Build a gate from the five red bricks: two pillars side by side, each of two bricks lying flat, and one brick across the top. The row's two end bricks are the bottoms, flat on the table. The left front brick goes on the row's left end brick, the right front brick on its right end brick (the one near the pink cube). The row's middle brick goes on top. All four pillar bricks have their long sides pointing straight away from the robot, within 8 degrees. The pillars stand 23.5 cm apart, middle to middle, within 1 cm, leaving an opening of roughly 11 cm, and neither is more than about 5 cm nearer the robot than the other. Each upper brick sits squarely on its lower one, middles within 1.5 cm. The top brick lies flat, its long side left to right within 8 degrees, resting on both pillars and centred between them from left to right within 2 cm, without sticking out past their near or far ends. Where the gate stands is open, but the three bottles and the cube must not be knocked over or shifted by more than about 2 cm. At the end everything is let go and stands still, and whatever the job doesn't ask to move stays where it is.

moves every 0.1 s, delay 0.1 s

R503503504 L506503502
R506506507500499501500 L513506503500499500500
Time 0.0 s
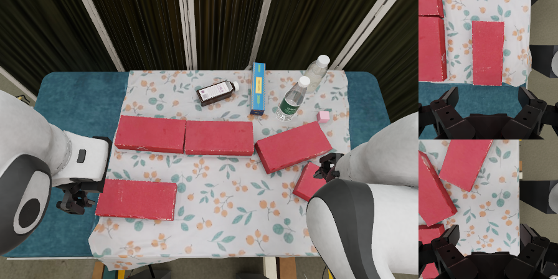C567 R567643275499600497493497400085e559554160 L441638282500600501496501400085e434555163

R512512515501497501494 L526513507501497499494
R518518521500495502494 L538519510501496498494
R520521522500495502494 L541523510500495498494
R523525525499494501494 L544527511499495497494
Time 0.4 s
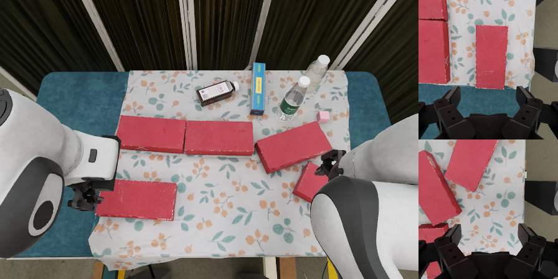C567 R568644278498600500495500400080e560554162 L446639284499600503498503400079e435554164

R524525527498494501494 L546529512499495497494
R526525529498493500494 L548530513499495497495
R522520524498494500500 L538526510498495497500
R523520524498494500494 L539526509498495497495
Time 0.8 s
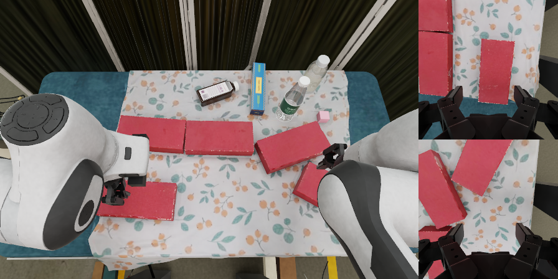C567 R573650284495600501499501400073e562550170 L458645287500600505502505400073e436552169

R523521525499494500495 L541525511499495497494
R525522527500493500495 L546525513499494497495
R521519522499494500500 L539521510499495497500
R521521523499494501495 L541522511498495497495
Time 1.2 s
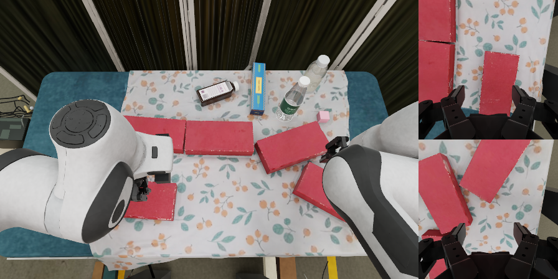C567 R579654291494600502503502400068e563548179 L468651289501600506506506400068e437550176

R521522525499494501495 L543523512499495496495
R522523528500494502495 L548524514499495496495
R517520524499495502500 L541521511498496497500
R517521525499495503494 L542523511498495497494
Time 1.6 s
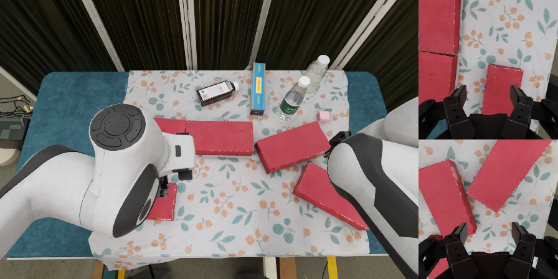C567 R585659296494600502508503400063e565547188 L478656292502600508509507401062e439548183

R517522527499495503494 L544524513498495496494
R519524530500494503494 L548526514499494496495
R515521525500495503500 L541522511498495497500
R516523526500495503494 L542524511498495497495
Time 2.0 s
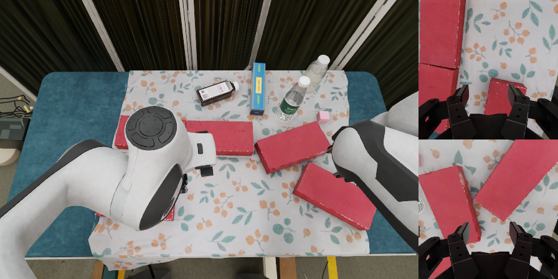C567 R590663302493600502512503401057e566547198 L488661295504600509513508401057e442547192

R517523527500495503494 L543524512498495497494
R519524530500494503494 L546526514499495497494
R516521525500495502500 L538523512499496499500
R517522526500495502495 L539524513499497499495
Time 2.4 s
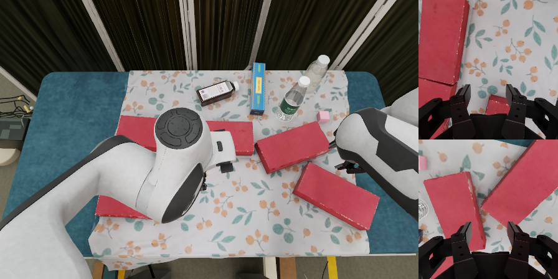C567 R595668308490599503516504401051e567548207 L499666297506599509518507402051e445548201

R518524527501495502495 L540525514500496499495
R520525529501494503495 L544527516500496499495
R518522524500495502500 L537523513500497499500
R520523525500495502494 L540525513499497499494
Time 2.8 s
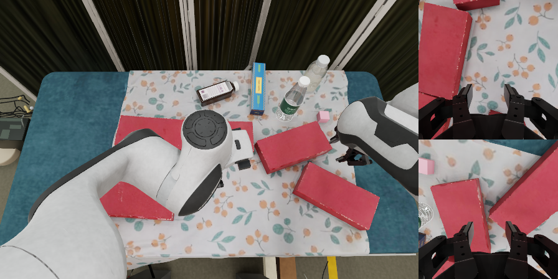C567 R599672314489599504520506402046e568551216 L510671300507599510522508403046e447549211

R521524526501495502494 L541526514500496499494
R522525529501494503494 L545527515500495499495
R519522524501495502500 L539524512500496499500
R520523525501495503495 L541526513499497499495
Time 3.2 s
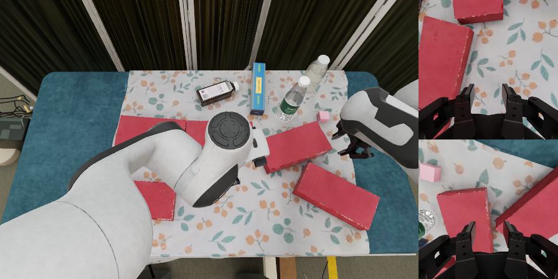C567 R604677320487599504524507403040e569554225 L520676303508599511526509404040e450552221

R519524527501495503495 L541527514500496499494
R520525528501494503495 L543527516501496499494
R516522524500495503500 L537525515501496499500
R514521523500495503494 L533524514500497499495
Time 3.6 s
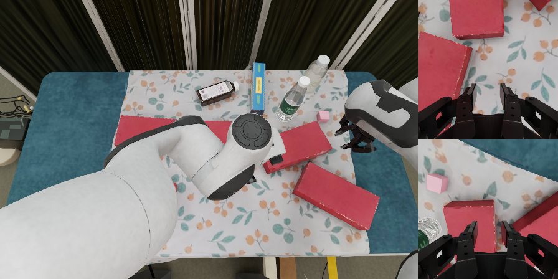C567 R610682326486599505528509404035e571558233 L531681305509599512529509405034e454556230

R511519520500496504494 L528522513500497499495
R509517518500496504494 L525519513501497500495
R508515516500496504500 L522517512
R507513513500497503500 L520515510
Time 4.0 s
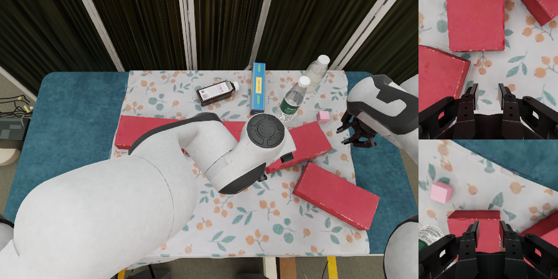C567 R613685331485599505531509405029e573562239 L538685307510599511532508406029e458560236

R505512512500497503500 L517514508501498500500
R503511510500497503500 L514513508
R502510510500497504500 L512513508
R503510509500498504500 L512513508
